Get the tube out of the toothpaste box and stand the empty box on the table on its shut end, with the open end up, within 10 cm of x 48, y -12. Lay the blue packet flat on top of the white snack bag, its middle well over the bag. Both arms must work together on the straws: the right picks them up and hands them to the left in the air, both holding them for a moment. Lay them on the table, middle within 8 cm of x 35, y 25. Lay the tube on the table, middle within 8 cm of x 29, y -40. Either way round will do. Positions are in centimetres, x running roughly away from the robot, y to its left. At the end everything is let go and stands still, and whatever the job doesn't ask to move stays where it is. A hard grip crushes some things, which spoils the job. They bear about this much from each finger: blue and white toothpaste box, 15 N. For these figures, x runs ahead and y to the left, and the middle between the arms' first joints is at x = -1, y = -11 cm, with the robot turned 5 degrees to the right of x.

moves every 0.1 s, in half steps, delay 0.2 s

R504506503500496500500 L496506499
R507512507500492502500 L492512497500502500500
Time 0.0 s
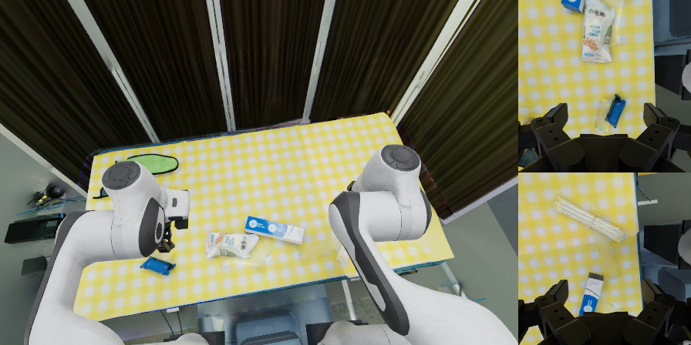C562 R564701315500600499503499400085e570618197 L438702307502600499507499400085e445618190

R516530514497484504500 L482530495500506500500
R523542522495478505500 L475542492500508500500
R528554528495472505500 L467552491502510500500
R530556531497468508500 L467554491502512500500
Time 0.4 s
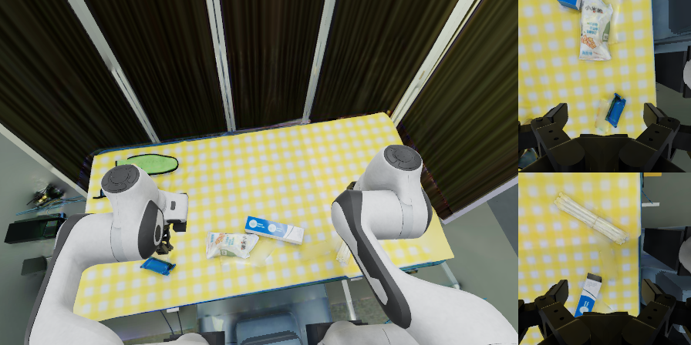C562 R566705317498600498512498401085e571617200 L436706306502600499504498400085e445618190

R530556531497468508500 L465556491502512500500
R532554531497468508500 L465558491500510500500
R530554531495468505500 L465556493500510500500
R530554531495468507500 L467556491500512502500
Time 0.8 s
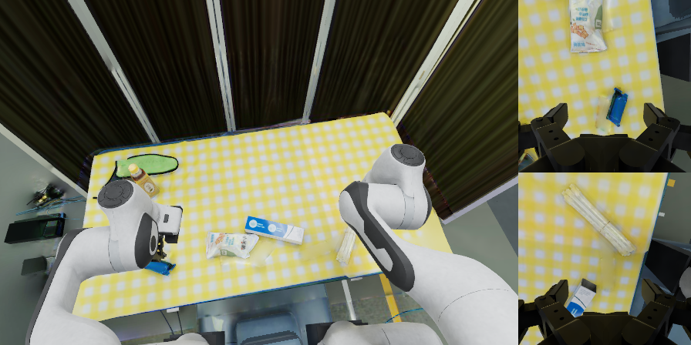C562 R573719323493600493538496407085e573612216 L428719304502600499495499400085e444617192

R532556531495468507500 L467556491502512502500
R532556531497468508500 L465556491502510500500
R530556531497468508500 L463556491502510500500
R528554530497468508500 L463556491500512500500
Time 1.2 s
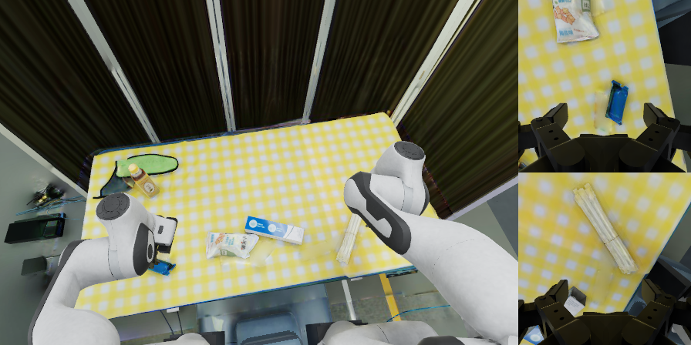C562 R579729328491599488557495418085e574610230 L422729302501600499488499401085e443615197

R530554531495468507500 L467556491500512500500
R530554531495470507500 L467554491500510500500
R517534521497482504500 L479532495502506500500
R515528518499486504500 L482528495502506500500
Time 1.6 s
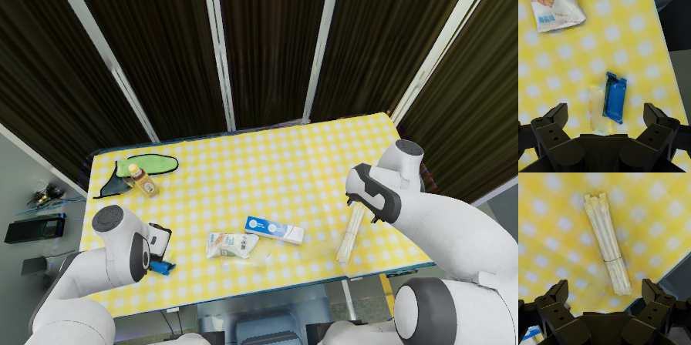C562 R585741333490598483575496434085e573611246 L415740300502600499480500402085e441612205

R512524514499482506500 L482528495500508500500
R520534517497482506500 L479536493500506502500
R514526514498488502500 L484526498
R508514513500492502500 L490516499500504500500
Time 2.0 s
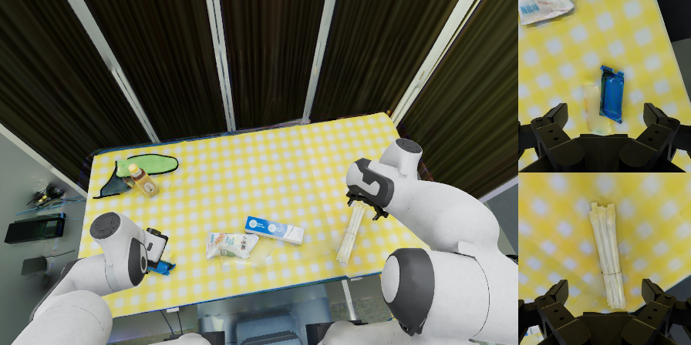C562 R589747337489597480583498445085e572613256 L411747298501600500475500403085e439611211

R507510509500490502500 L490514497
R509516507498492502500 L488516498
R507518507498494502500 L492514499502502500500
R505512509500494502500 L492512499502504500500
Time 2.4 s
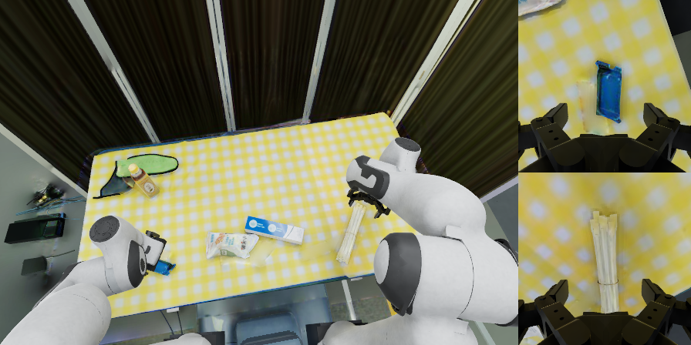C562 R591751339489597478587499451085e571615263 L409750298501600499473500404085e438610216

R507508507500494502500 L494510497
R505510507500494502500 L492510497
R505512507500494502500 L492510499500502500500
R503508505 L494508499
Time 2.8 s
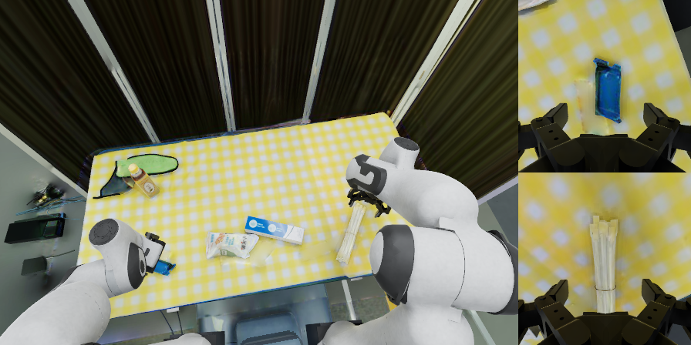C562 R592753340489597477589499455085e571616266 L408753297501600500472501404085e437610219

L498504500
hold
hold
R498506500500500500485 L500508502500500500485
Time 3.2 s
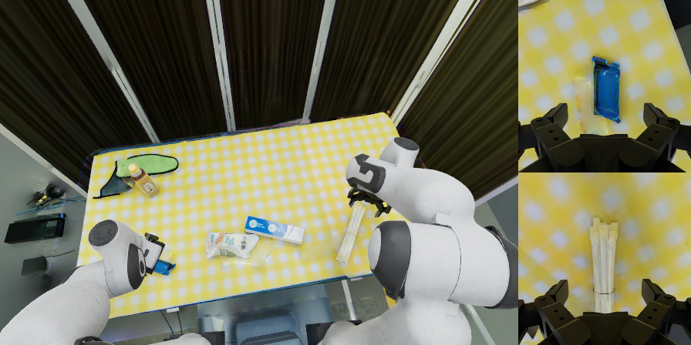C562 R593754340489597477590499457085e570617268 L407754297501600500471501404085e436610220

R498514500500500500485 L500516502500500502485
R498536498500500500488 L500536500500500502489
R498554498 L500550500
R497562495 L498560500
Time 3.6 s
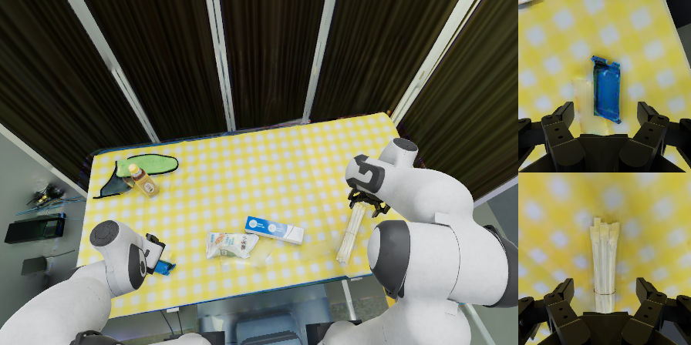C562 R592757340489597477590500457070e570618270 L407757297500600500471500404070e435610226

R495560495 L498562502
R495548495 L497554504
R497542495 L499546504
R497526495500500502460 L499530504500500500460
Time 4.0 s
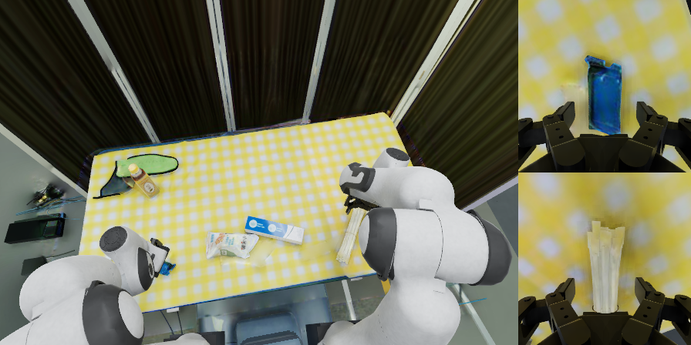C562 R591769339489597476590499457070e569622277 L407769297500600500471500404070e434612242

R498518498500500502460 L500520502500500500460
R500506500500500500460 L498508502500500500460
R500504500500500498460 L498502500500500500460
R500502500500500500460 L498500500500500500460
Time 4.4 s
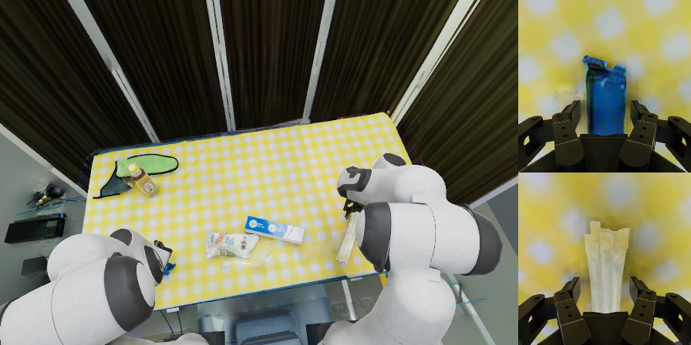C562 R591773338489597476590500457048e569624280 L407773297500600500471500404047e434614251

R500502500500500500461 L500502498498500500460
R500498498500500500462 L500498498498500500460
R500494498498500500462 L500496498500500500460
R500476498 L500480500
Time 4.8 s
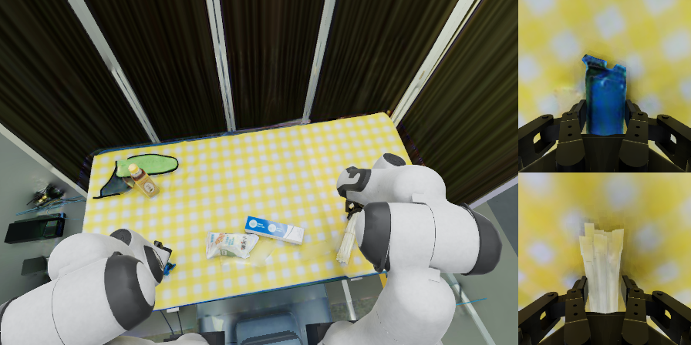C562 R591773338489597477590500457038e569624280 L406773297500600500471500404041e434614250

R502460500 L500466498
R502440500 L502446498
R501434496 L502438498
R493444495500508498490 L518446503498496500490
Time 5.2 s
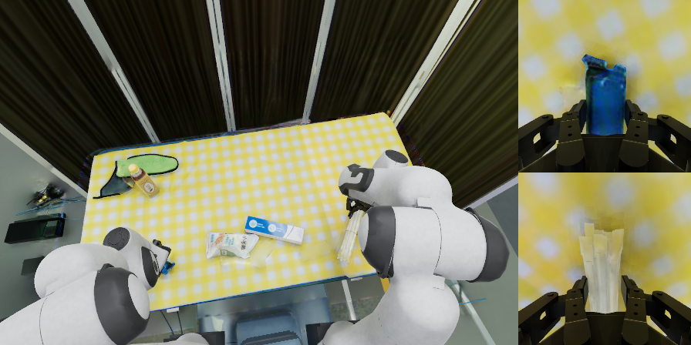C562 R591766339488596476590500457038e570621275 L407767297500600500471500404041e434612241

R484454496500514498490 L532460505
R474474496498522500490 L553478512498494500490
R468484499498530500490 L560484517500492500490
R462492500500532500490 L568488518500492500490
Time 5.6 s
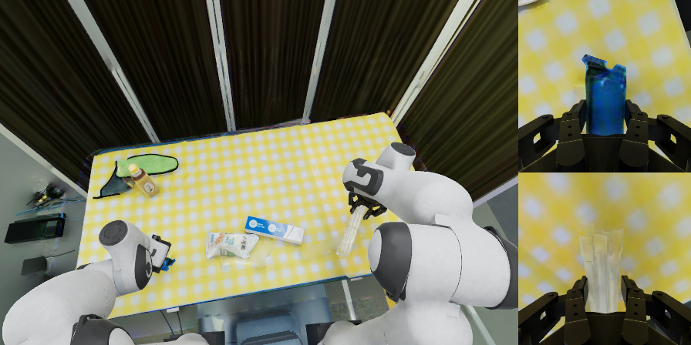C562 R588755338487597478585500448038e570617267 L412758299500600500474500404041e435610226

R458494500500534500490 L568490518500492500490
R458494500500536500490 L566490518498492500490
R462494500500534500490 L566488518498492500490
R460494500500534498490 L568488520500492500490
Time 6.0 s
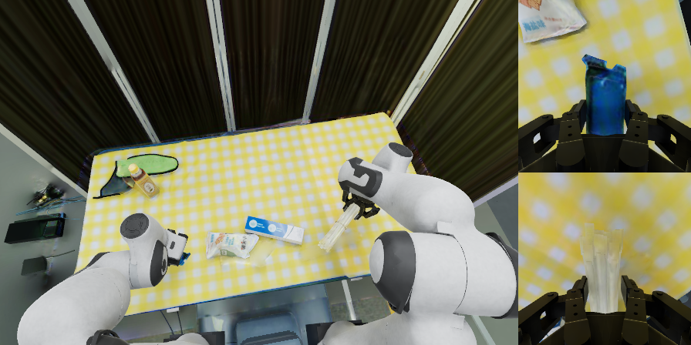C562 R581754339482596481571500430038e570615263 L425756302500600500478500402041e437610224

R458494500500534500490 L568488520500492500490
R458494500502534500490 L568490518500492500490
R462494500502536500490 L568488520498490500490
R478496499500520498490 L539494512498494500490
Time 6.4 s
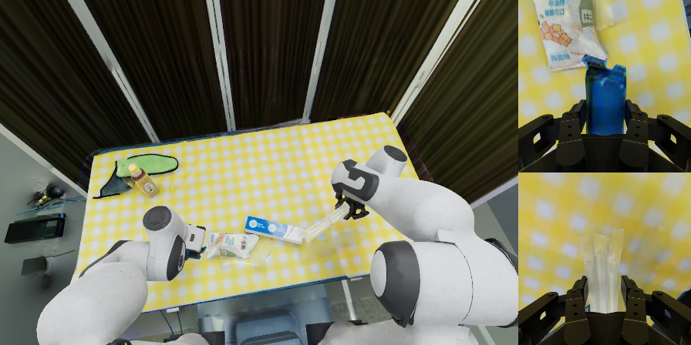C562 R571752339477596487548500412038e569614260 L440753307500600500485500401041e439610224

R478498499500516500490 L533496509498496500490
R480498501500522500490 L533496509500494500490
R474498500500520500490 L545494513
R482498499500512500490 L527498508
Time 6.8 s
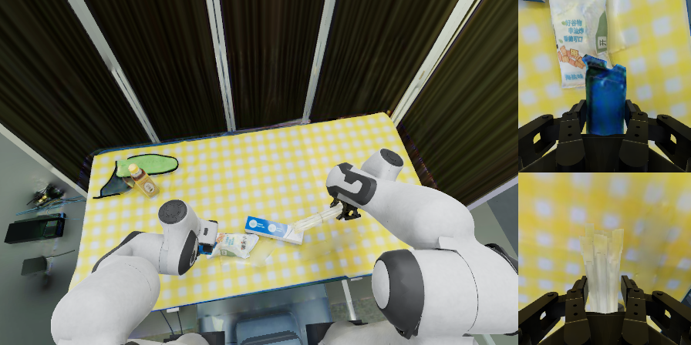C562 R567752339475596491532500405038e569613257 L449751309500600500489500401041e441610225

R490498501500510500490 L515500506498496500490
R492498501500510500490 L518498505
R488498498500510500490 L523496505500498500490
R488498500500508500490 L519498505
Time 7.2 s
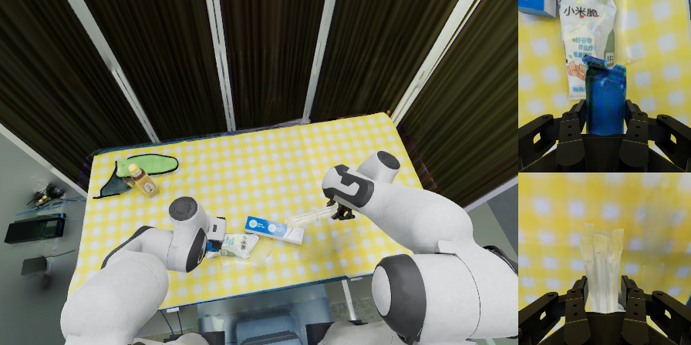C562 R564751339475596493525500403038e568613256 L453751311500600500490500400041e442610226

R490500499500508500490 L514500504500496500490
R492500499500506500490 L512500504
R492500499500506500490 L514500504
R492498501500508500490 L514500502
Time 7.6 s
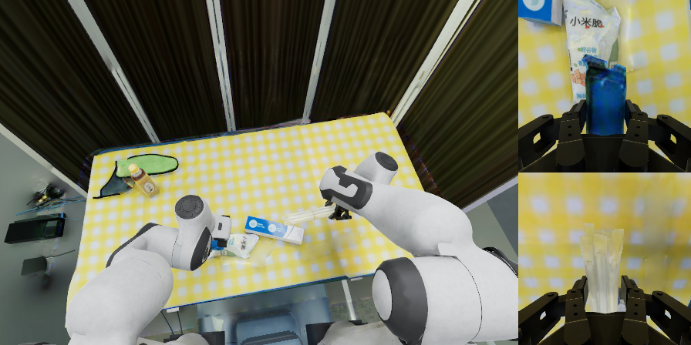C562 R562751339474596495519499402038e568612255 L457750312500600500492500400041e442610227

R492498501 L512500504
R496500499 L506500501
hold
hold
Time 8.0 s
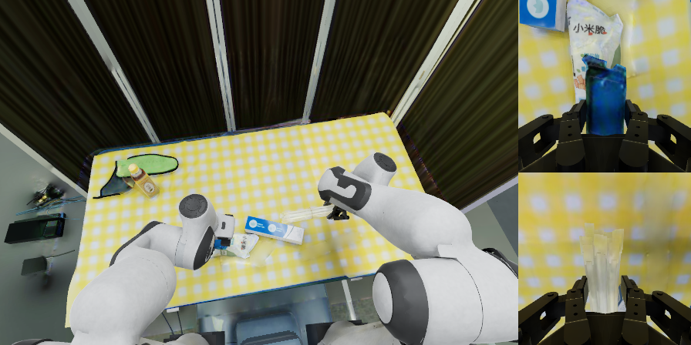C562 R560751339474596495515499401038e568612254 L459750312500600500492500400041e443610228

hold
L508504501
L514508502
L534518503500498498490
L546524505
L556532504
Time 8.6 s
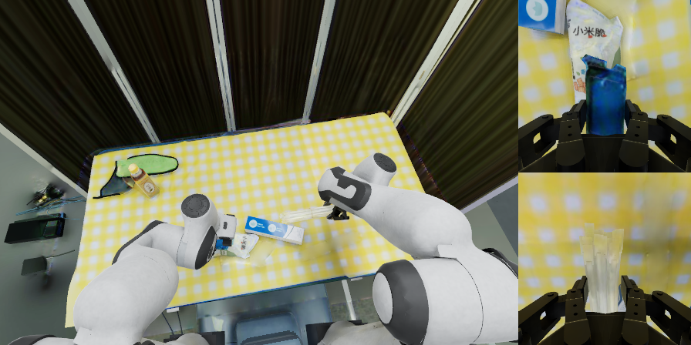C562 R561751339474596496515500401038e568612254 L461751312500600500493500400041e444610231

L556532506498498500490
L548534505
L538534506
R498500500 L519530505
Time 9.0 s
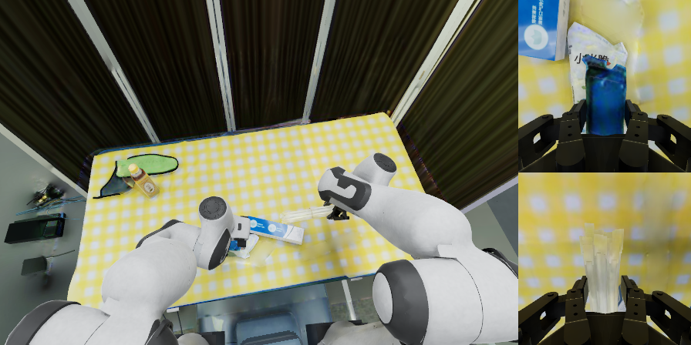C562 R561751339474596496515500401038e568612254 L471757313501600499494499400041e447611238

R496500499 L508526503
R484500498 L502516502
R472500498 L500510502
R450498495 L500504502502500500522
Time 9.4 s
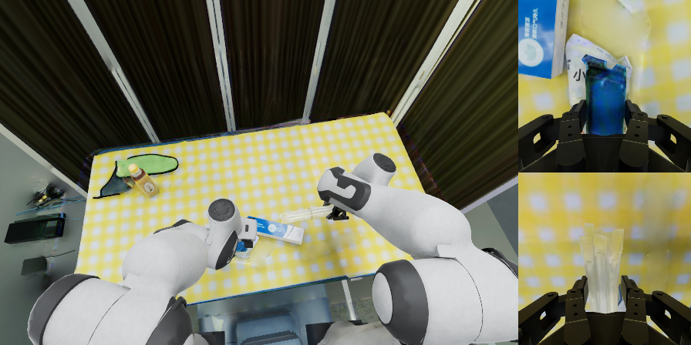C562 R560751339474596496515499401038e568612254 L475763313501600499494499400041e450612246

R438498495 L500502502502500500522
R430498494 L500498500500500500522
R432500494 L500494500500500500515
R432500494 L500478500500500500506
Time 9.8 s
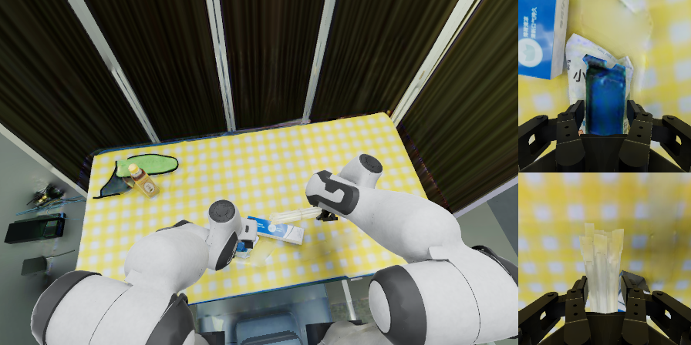C562 R549751339474596495515499401038e566612254 L475764313501600500494500400053e450613246

R432500494 L498464500
R432500494 L492450503500498498509
R432500496 L485448508499496494509
R432500498 L469452516499492490507
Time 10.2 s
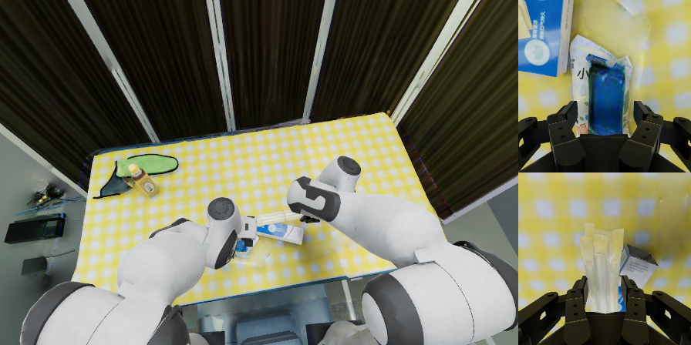C562 R533751337474596496515500401038e562612254 L475757314501600500495500400067e448611240

R430502498 L458458522500490488500
R432502496 L454464528500490486500
R432500496 L454464528500490484500
R432498496 L453464530500488484500
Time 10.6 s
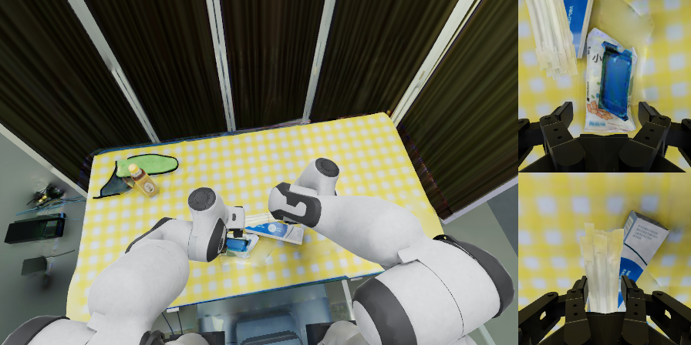C562 R518751336474596496515499401038e559613255 L467748318510600501502500400074e444610232

R430500496500500498490 L452464527500488484500
R430502496 L455466528500490484500
R432502496 L457466528500490486500
R434498498 L469476520499492490500
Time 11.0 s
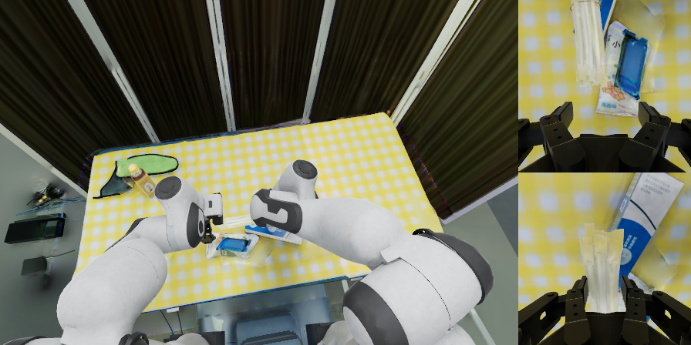C562 R505751335474597496515500401038e555614257 L458742324520598503511501401074e441610229

R437496499 L480484513499496492500
R462498498 L493494505
R472492498 L499504504
R476486498 L502512502
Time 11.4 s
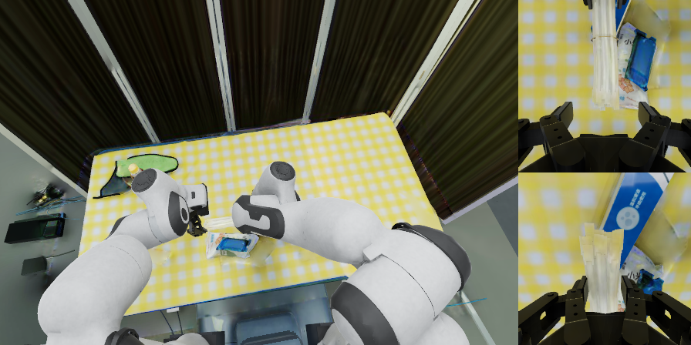C562 R491751333475597496515500401038e551615259 L452737328527596504516499401074e439610229

R466480497 L504514503
R480488497 L502508502
R492490499 L504510503
R492486499 L504514503
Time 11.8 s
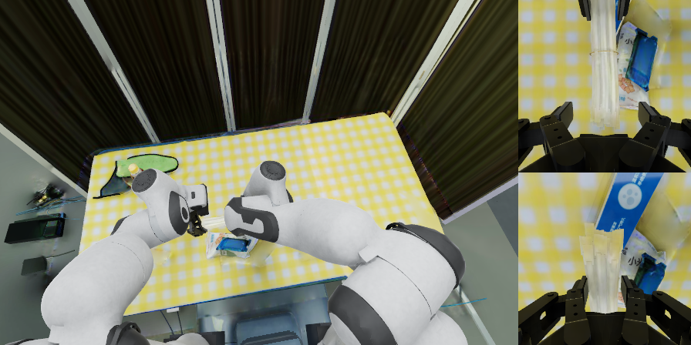C562 R486748333475597496515500401038e550616258 L452739328527596503516499401074e440610231

R488482498 L504516503
R488484496 L504514501
R494490497 L502508500
R494490497 L504512501
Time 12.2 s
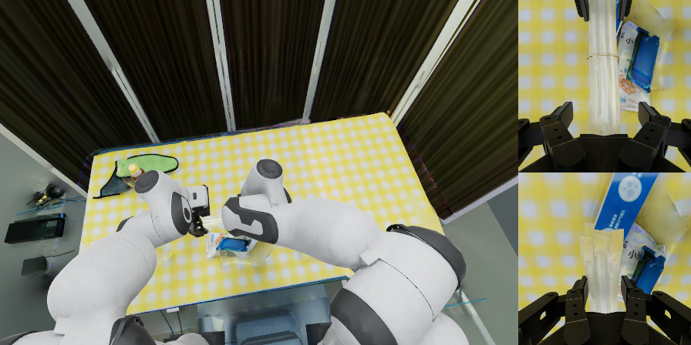C562 R484746333475597496515500401038e550615258 L453741328527596503516499401074e440610233

R494488499 L504514503
R496490499 L504514503
R498496500 L502508502500500500460
L502502502500500500460
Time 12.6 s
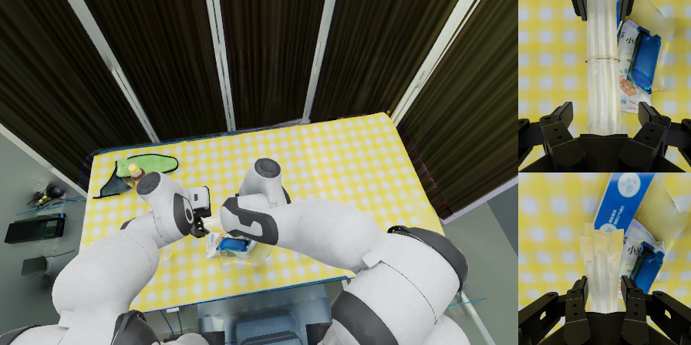C562 R483745333475597496515500401038e550615257 L453743328527596503516499401074e440610234

L502500502500500500460
L502500500500500500460
L502502500500500500460
L502502500500500500460
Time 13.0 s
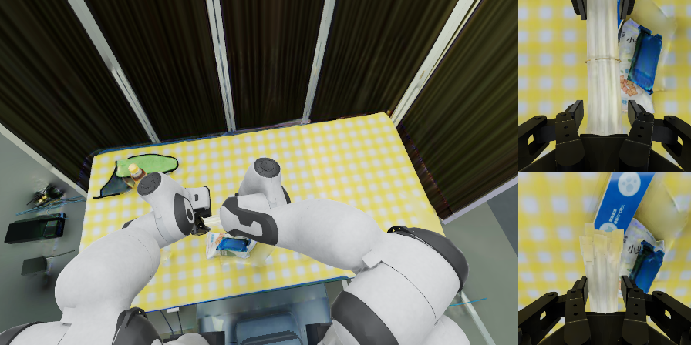C562 R483744333475597496515500401038e550615257 L453744328527596503516499401041e441610235

L502502500500500500461
L502502500500500500461
L502502500500500500461
hold
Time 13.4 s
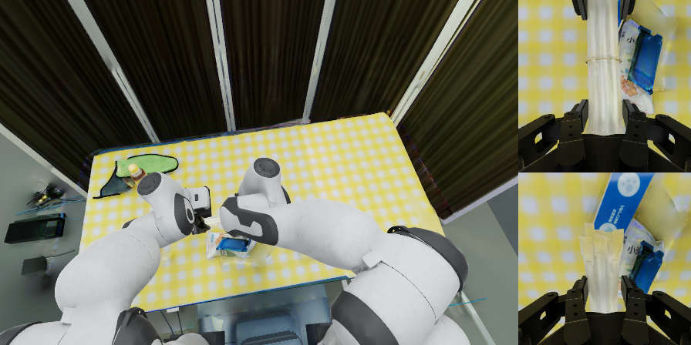C562 R483744333475597496515500401038e550615257 L453744328527596503516499401039e441610235

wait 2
R498498500500500500536 L500500500
R498498500500500500536
R498496500500500500536
R504496499500500500529
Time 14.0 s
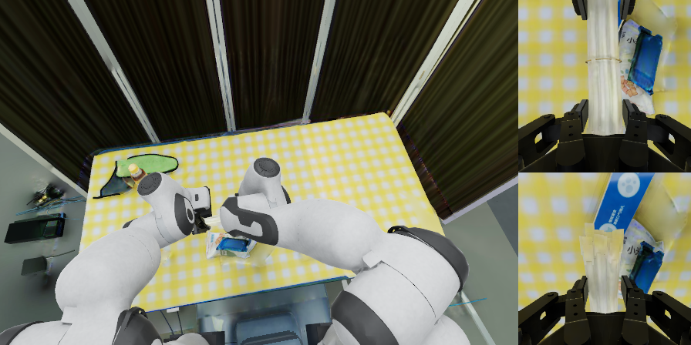C562 R483744333475597496515500401042e550615257 L453744328527596503516499401039e441610235

R512488498500500500520 L492498499
R514478498500500500511 L487500494
R529472496500502500500 L470502485
R541476496500502502500 L460504480
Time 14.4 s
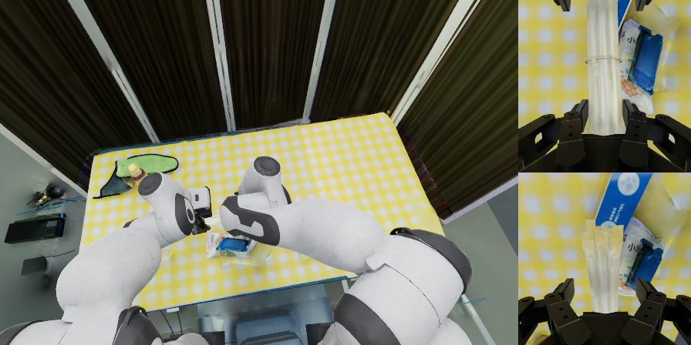C562 R483741333474597496515500401074e552614255 L453744328527596503516499401039e440610235

R560492493499504506500 L449504476
R566500490501506508500 L447506474
R571508486501506508500 L446506472
R569508486501506508500 L446506472
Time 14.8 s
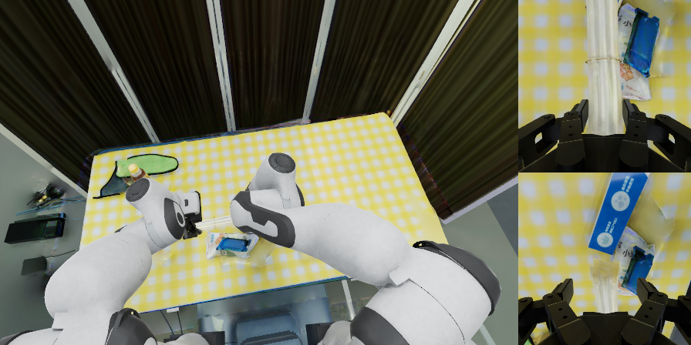C562 R492737332471596497511500401074e557612250 L445746324527596504516499401039e439610233

R568508488501506510500 L446504472
R572510490503506510500 L447506472
R570510488503506510500 L447506472
R571508486501508510500 L447506472
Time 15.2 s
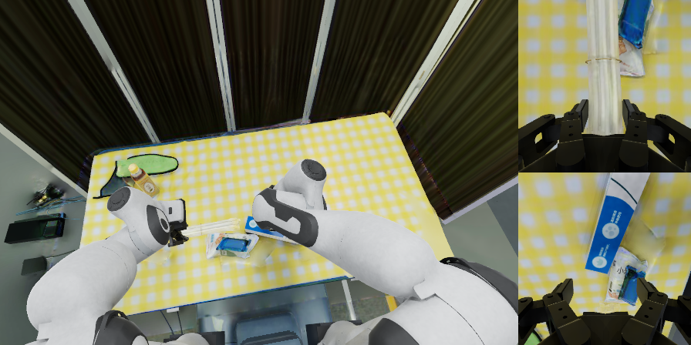C562 R508738330464593499505501400074e563610243 L432747318527596504516499401039e437610231

R570508488501508510500 L446506472
R571508486501506510500 L446506472
R569508486501506508500 L447508472
R569508486501506508500 L447508474
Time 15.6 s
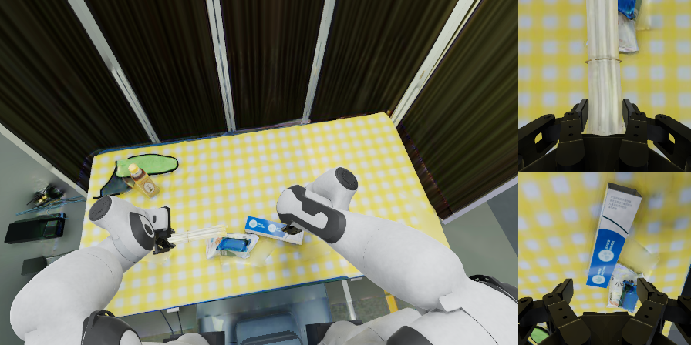C562 R522739328458591502499502400074e568610238 L421749313527596504516499401039e435610230

R568508488501506510500 L449516474
R568508488501506510500 L449520474
R568508488501506510500 L451524477
R569508486501506510500 L451526479
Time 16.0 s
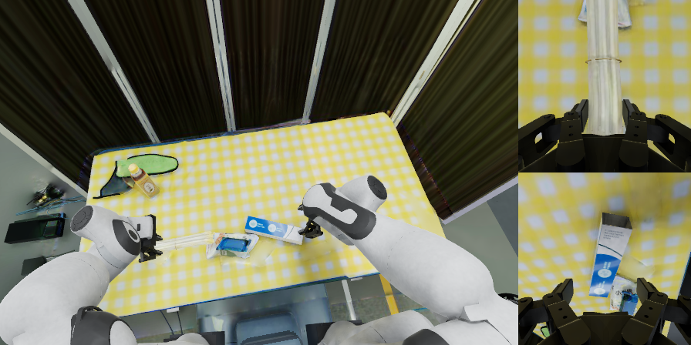C562 R535740327453588504494502400074e572610235 L412752308527596504516499401039e434610230

R569508486501506510500 L453526479
R568508488501506508500 L453528479
R567508486501506508500 L453526479
R569508486501506510500 L451528479
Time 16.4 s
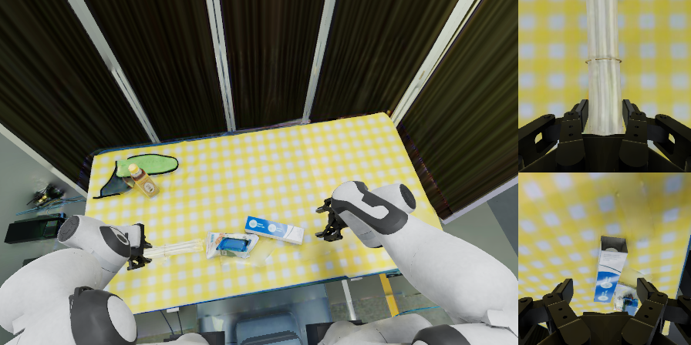C562 R551741324446584508488502401074e576610233 L401758303527596503516499401039e431611238

R569508486501506510500 L453528479
R570508488501506508500 L454528481
R568510488501506508500 L464528485
R562508489501504508500 L473524490
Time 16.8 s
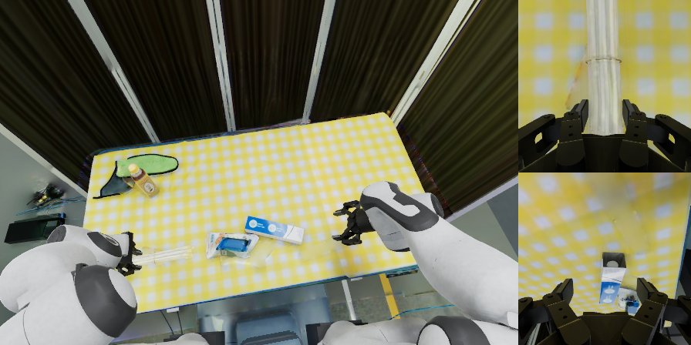C562 R565742322441580512482501402074e578610233 L391764298527596503516499401039e429613246

R540508492499502506500 L485516494
R529506494499502504500 L494512499
R527508494499502504500 L498512500
R536506491501504504500 L498516500
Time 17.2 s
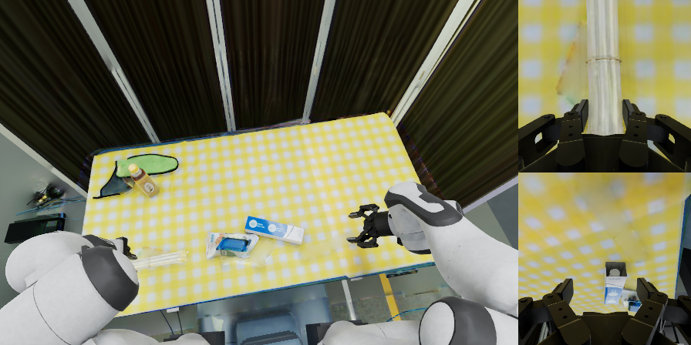C562 R575743321438577514479500402074e579610235 L387768296527596503516499401039e428616252

R527506494 L496514499
R515504496500500502500 L496506501
R511506496 L498504502
R517506496500500502500 L500504500
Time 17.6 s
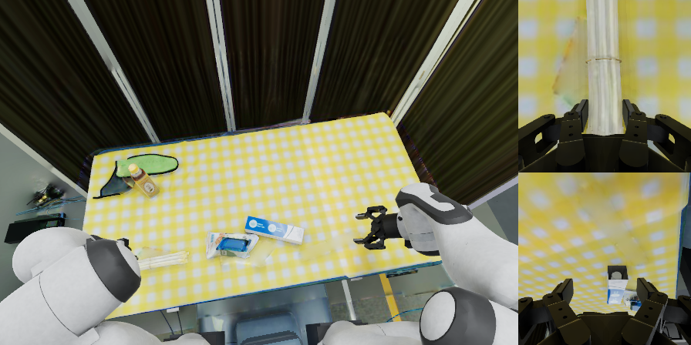C562 R580743320437576516476501403074e580611237 L387770296527596503516499401039e428617255

R517506494500502502500 L500508500
R515504494 L498508500
R511504496502500502500 L498506500
R507504497
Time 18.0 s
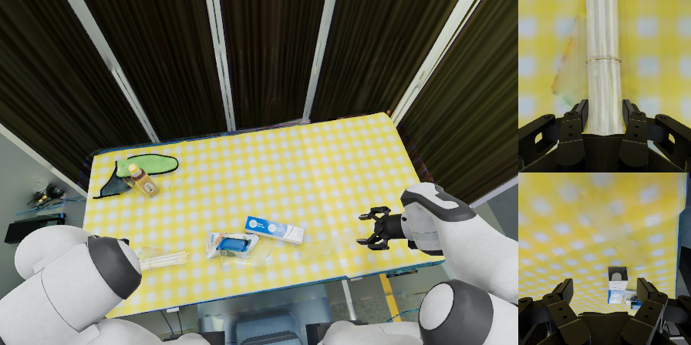C562 R583744320436575516475500403074e580611239 L387771296527596503516499401039e427617256

R507506497 L500502502
R504504499 L500500502
R500504498
R501504496
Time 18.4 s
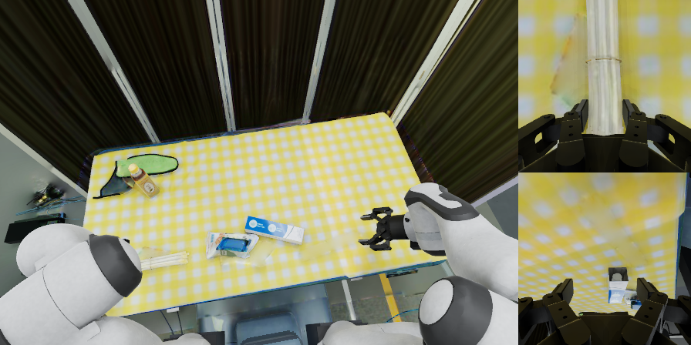C562 R584744320435575516475500403074e580611239 L387772296527596503516499401039e427617257

R501504496
R501504496
R501504496
R501504496
R500504498
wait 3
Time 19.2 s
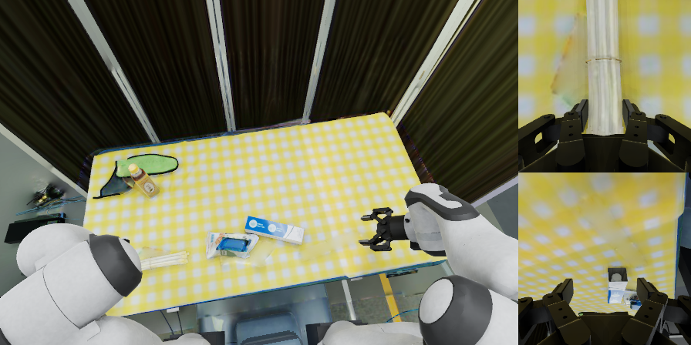C562 R584744319435574516476500403074e580611240 L387772296527596503516499401039e427618257

hold
L500500500500500500540
L500500500500500500540
L498498500502500500540
L498496500500500500537
